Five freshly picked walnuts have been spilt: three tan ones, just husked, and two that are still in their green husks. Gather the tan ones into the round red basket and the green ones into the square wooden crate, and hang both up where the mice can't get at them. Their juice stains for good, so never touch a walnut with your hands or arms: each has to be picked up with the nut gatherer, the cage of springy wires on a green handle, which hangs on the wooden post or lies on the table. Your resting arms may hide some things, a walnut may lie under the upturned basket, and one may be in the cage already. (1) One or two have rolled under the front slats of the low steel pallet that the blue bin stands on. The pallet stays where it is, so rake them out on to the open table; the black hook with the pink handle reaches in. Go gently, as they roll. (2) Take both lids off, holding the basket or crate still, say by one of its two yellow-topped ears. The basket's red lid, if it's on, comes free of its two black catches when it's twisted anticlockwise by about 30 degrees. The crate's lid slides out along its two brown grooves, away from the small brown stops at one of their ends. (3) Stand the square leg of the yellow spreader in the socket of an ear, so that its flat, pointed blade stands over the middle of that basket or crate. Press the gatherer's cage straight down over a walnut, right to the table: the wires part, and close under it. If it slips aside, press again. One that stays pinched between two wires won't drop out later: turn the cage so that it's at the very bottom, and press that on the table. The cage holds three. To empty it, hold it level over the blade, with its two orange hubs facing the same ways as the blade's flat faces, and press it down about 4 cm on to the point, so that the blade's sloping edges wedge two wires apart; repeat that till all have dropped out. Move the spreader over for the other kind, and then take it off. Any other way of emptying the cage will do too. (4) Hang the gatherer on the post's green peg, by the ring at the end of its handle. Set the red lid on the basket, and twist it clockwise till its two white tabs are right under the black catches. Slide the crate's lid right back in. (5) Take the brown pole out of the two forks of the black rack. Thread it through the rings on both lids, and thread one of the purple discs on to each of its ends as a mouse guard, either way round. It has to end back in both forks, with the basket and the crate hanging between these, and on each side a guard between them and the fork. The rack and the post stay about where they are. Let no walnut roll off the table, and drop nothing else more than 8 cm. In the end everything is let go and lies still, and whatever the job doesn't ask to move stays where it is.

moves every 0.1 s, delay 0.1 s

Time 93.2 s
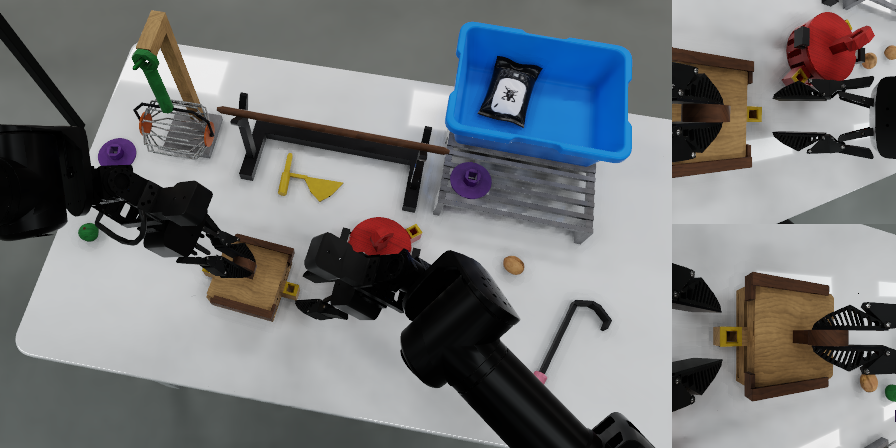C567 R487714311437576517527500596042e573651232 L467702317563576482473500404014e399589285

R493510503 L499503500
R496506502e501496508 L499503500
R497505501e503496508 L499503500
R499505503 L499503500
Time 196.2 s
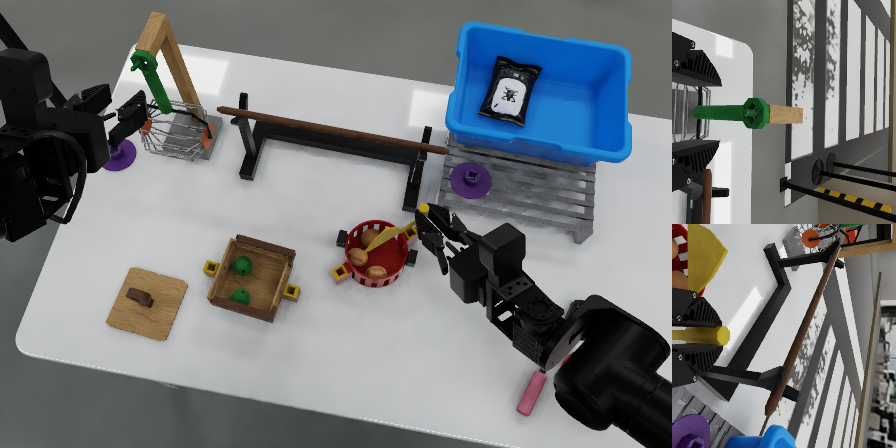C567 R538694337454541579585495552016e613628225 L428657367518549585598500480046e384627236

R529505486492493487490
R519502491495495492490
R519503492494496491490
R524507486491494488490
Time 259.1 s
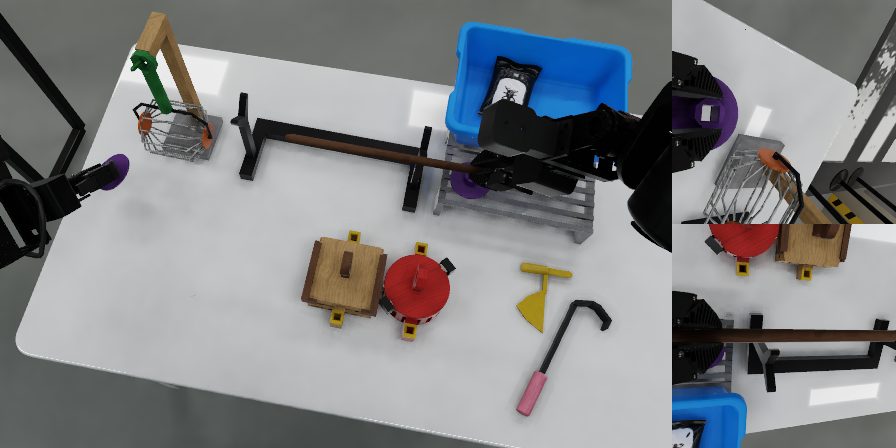C567 R554671340463587531519474595013e616591250 L403705362531560574589454499026e380603259

R518499486496500501490 L502499488499501492490
R523500480495499501490 L502498486499501491490
R530500479494500501490 L502498484499501490490
R519500486496500501490 L503499488499500493490
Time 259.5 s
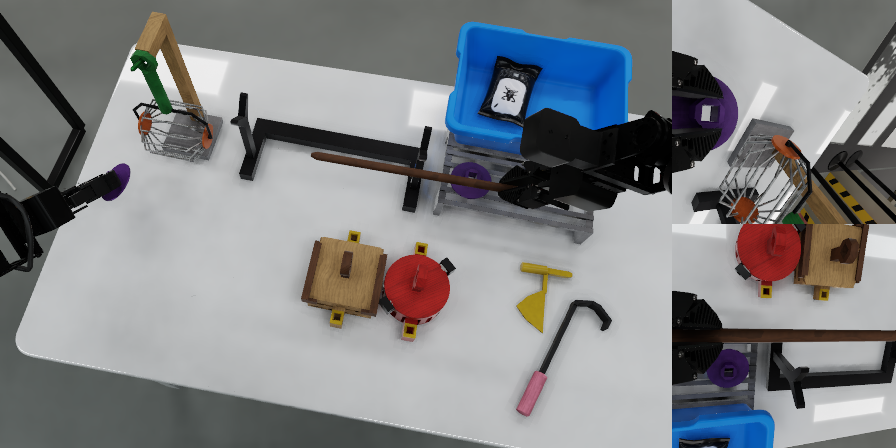C567 R564671333461589525519482596013e620590243 L405704357541556572582442498026e379603257

R520500487497500501490 L505499489499500493490
R524500481495500501490 L509498487499501490490
R531500478494501501490 L510499485499501489490
R519499487496500501490e506504487 L505499490500500493490
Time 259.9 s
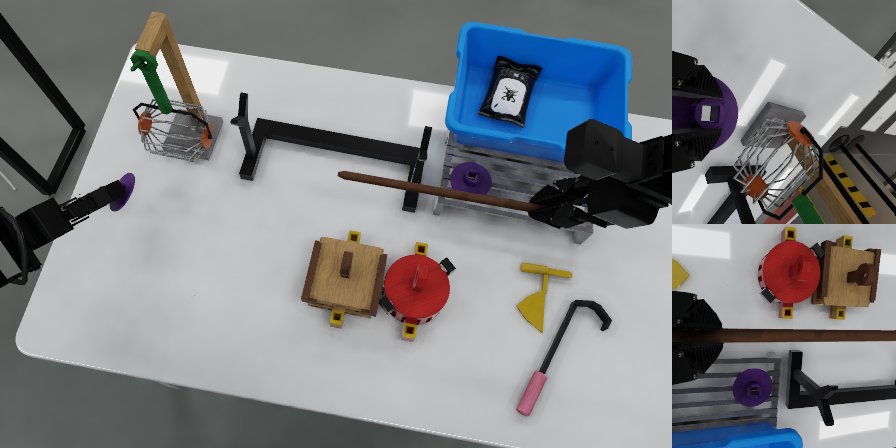C567 R573671325460590518519489597013e624589237 L409704352549550571573432498026e378603256

R521500487496500500490e505504488 L508500490499501493490
R523500481495500501490 L513498488499501490490
R531500479494501501490 L515499486499501489490
R520501486496500501490 L511500490499501493490
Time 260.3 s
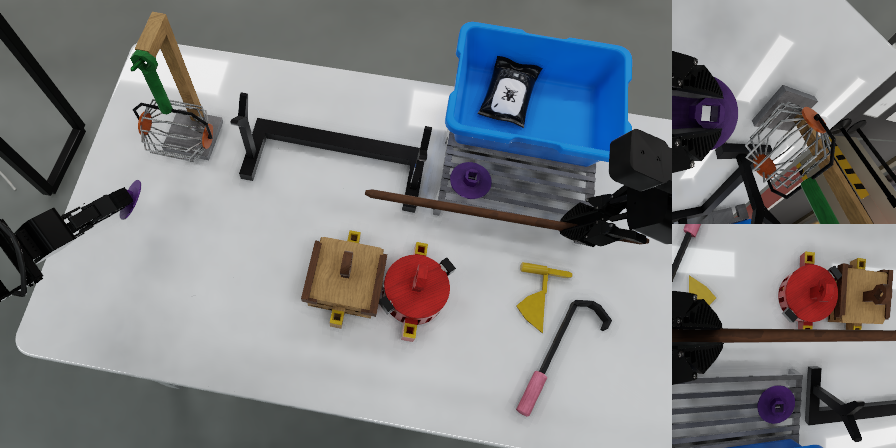C567 R583671318459590511519496598013e626589231 L414703348556544570564423497026e378604255

R520503487496500501490 L514501490499501493490
R524505481495500501490 L519498489499501490490
R531507479494501501490 L524499487499502488490
R520505485496500501490 L516500491499501492490
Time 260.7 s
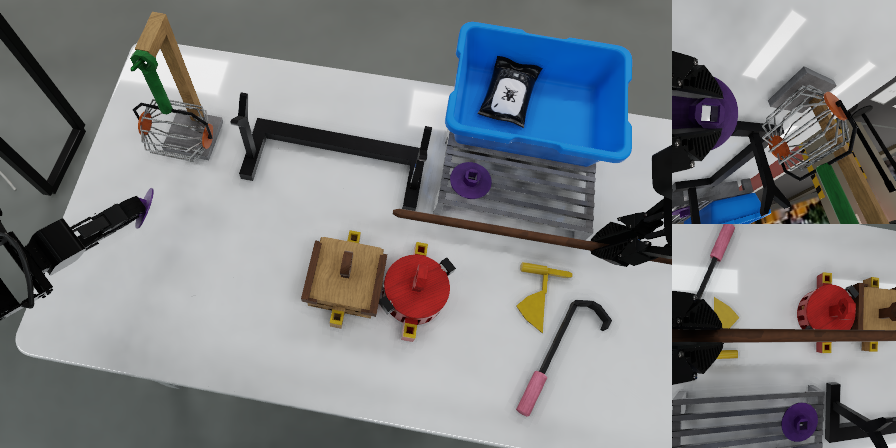C567 R592672311457590505519503598013e628589227 L422702344563536569553415497026e379606255

R518512488496500500490 L516501492499501493490e501508496
R519519484495500501490 L520498491499501490490e502510496
R523525481494501501490 L525499489499501488490
R516517487496501501490 L515499493499500493490
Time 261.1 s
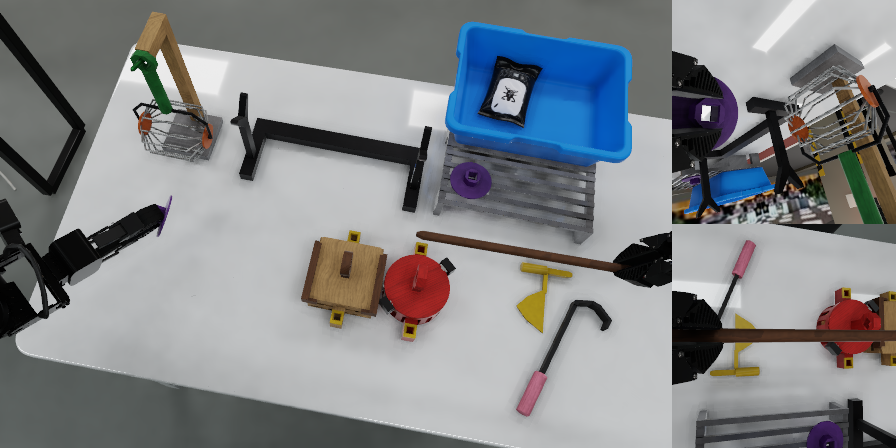C567 R600678305456590500519510598013e628591225 L430701340569528567541409497026e380609255

R513520491 L516500493499500493490
R512528491498500500490 L521497492499501490490
R514535488496500500490 L527499488499502489490
R508524492497500501490e496514505 L515499493500500493490
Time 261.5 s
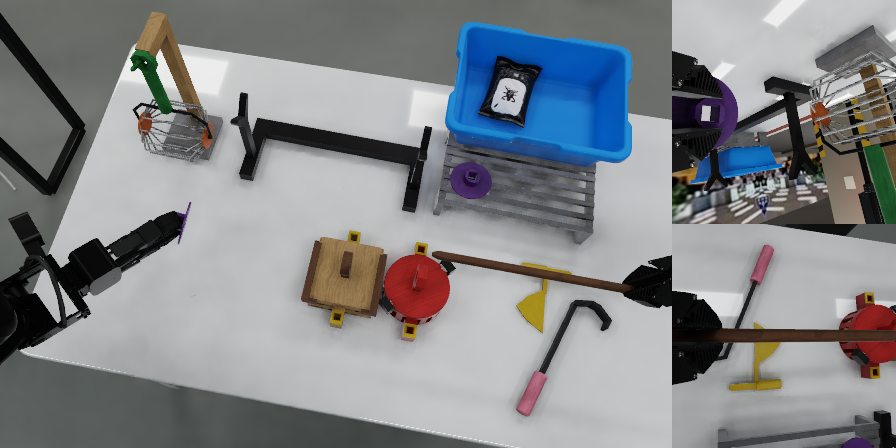C567 R605688301456590497519513597013e628594226 L439701336573520565528404498026e382612256

R509524493498500500490e496516504 L515500493499500493490
R508528494498500501490 L520497492499501491490
R509530493 L523498491499502490490
R508524494498500500490 L516499493500501492490
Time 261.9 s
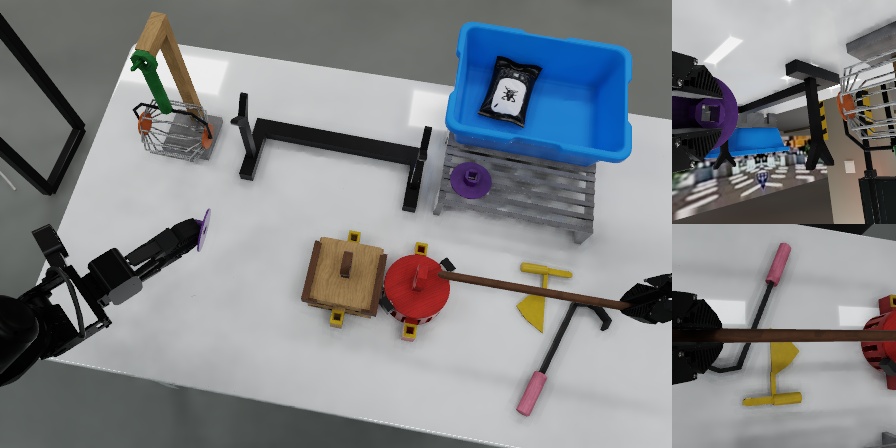C567 R609699299455589494519516597013e626599228 L448700333576512564516401499026e384616256

R504513496 L513500495500500493490
R500504499 L512500495499500494490
L511500495499500495490
L508499497500500496490
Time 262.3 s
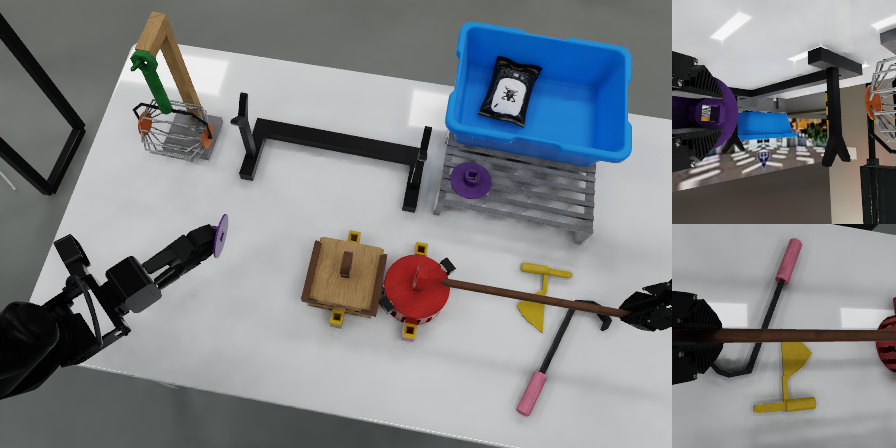C567 R610702298455589493519517597013e625602230 L453700331577505563507400500026e386619257

L507499497500500497490
L505499498500500497490
L505499498500500497490
L506500498500500497490
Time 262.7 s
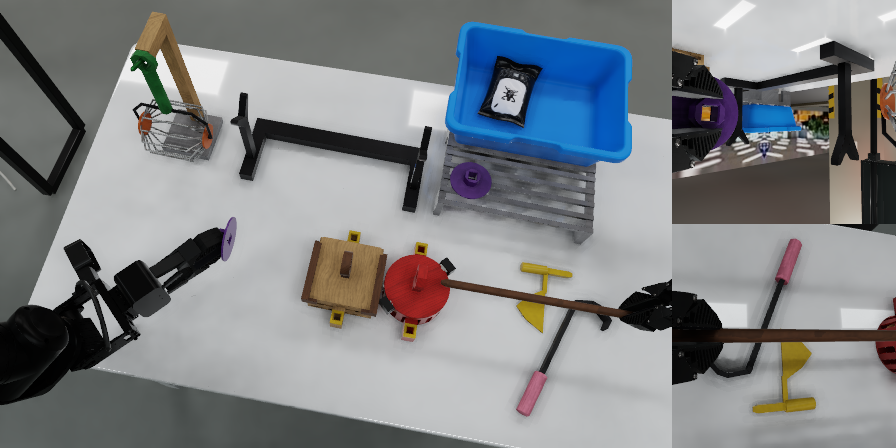C567 R610702297455589493519517597013e625602230 L457699329578502563503400500026e387621257

L504500499500500497490e502507496
L502500499e501505496
L498501501
L498501501
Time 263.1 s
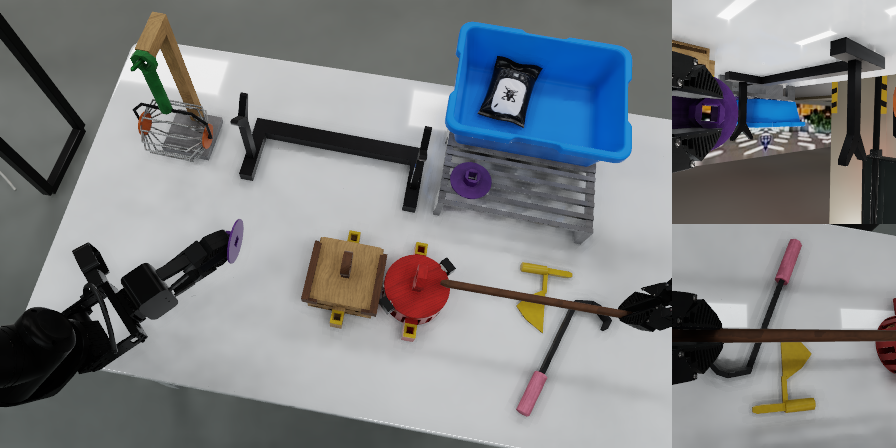C567 R610702297455589493519517597013e625602230 L458699328578500562500400500026e388622257

L498501501
L498501501
L498501501
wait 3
R494500502
R488500503499501501490
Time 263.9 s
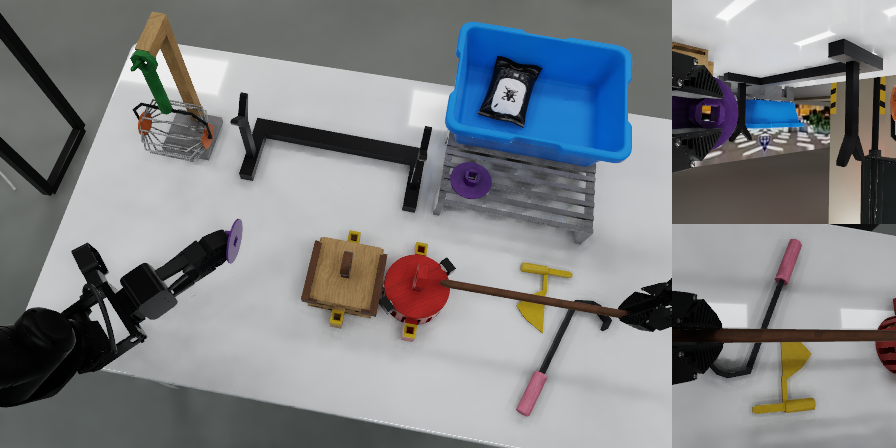C567 R610702298455589493519517597013e625602230 L458699329578500563500400500026e388623256

R485500503
R486500503
R486499503
R486499503
